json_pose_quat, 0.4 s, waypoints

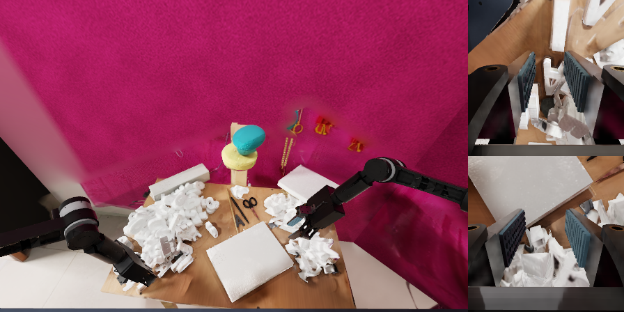R 494 -207 126, 2 44 -90, 100 -7 -1, 40. L 373 268 57, 13 -12 -98, 66 75 -1, 27. Base. Camera 107 0 838, 73 0 -68, 0 -100 1
{"right": {"position": [0.494, -0.207, 0.126], "rotation": [0.156, -0.714, -0.664, -0.161], "gripper": 0.040}, "left": {"position": [0.373, 0.268, 0.057], "rotation": [0.081, 0.352, 0.932, -0.033], "gripper": 0.027}, "base": [0.000, 0.000, 0.000]}

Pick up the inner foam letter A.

{"right": {"rotation": [0.156, -0.714, -0.664, -0.160], "gripper": 0.042}, "left": {"position": [0.378, 0.254, 0.044], "rotation": [0.064, 0.352, 0.934, -0.026], "gripper": 0.015}}
